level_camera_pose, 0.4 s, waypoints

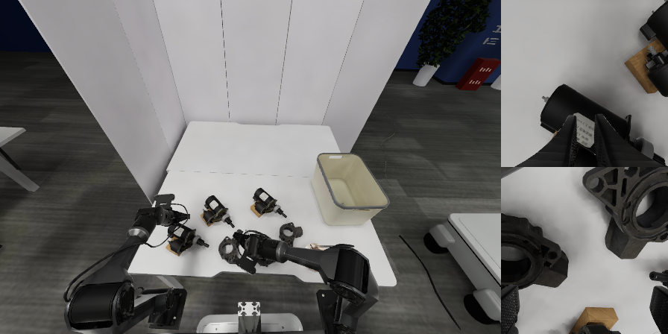R 12 793 313, -9 92 38, -87 -26 42, 99. L -313 743 403, -4 89 45, 100 0 8, 13. Camera 913, 1 72 69, 100 -2 0
R503698328491592538413474542099 L422686351496589545600500508013

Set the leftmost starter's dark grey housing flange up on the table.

R523692325489595530460468586099 L422686351496589545600500508012
